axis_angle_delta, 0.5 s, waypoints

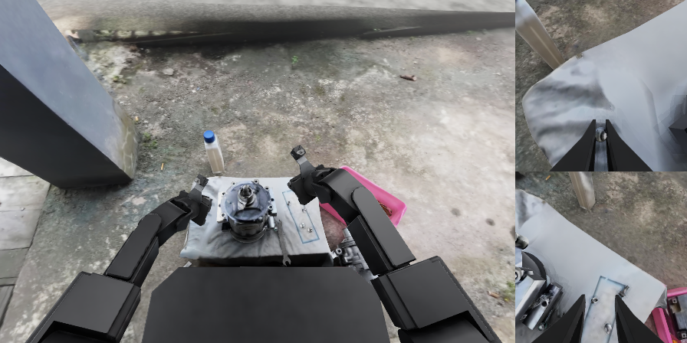R 514 -86 347, 46 37 -81, 59 -81 -4, 29. L 499 177 252, 57 -35 -75, -53 -85 0, 9. Base. Camera 217 25 934, 50 -1 -87, 0 -100 1

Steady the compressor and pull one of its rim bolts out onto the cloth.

right position: 0.8 -2.4 -4.7; rotation: -0.16 0.42 -0.89 40.2; gripper: 2.9
left position: 0.2 -0.2 0.0; rotation: 0.25 0.08 -0.97 0.5; gripper: 0.0
